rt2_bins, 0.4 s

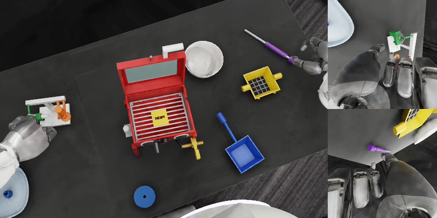R 512 -516 59, 52 22 -82, -46 89 -5, 31, tips -51 -75 198, -46 -110 198, -24 -75 100, -4 -78 94, 14 -85 84. L 549 303 96, 56 14 -82, 33 -94 6, 28, tips -46 79 197, -45 115 197, -22 76 100, -2 78 94, 15 87 84. Camera 225 53 964, 29 -11 -95, -37 -93 0

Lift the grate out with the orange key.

0 128 128 128 128 128 128 169 128 128 128 128 128 128 128 128 128 128 128 128 128 128 128 128 128 129 128 127 128 174 128 128 128 128 128 128 128 128 128 128 128 128 128 128 128
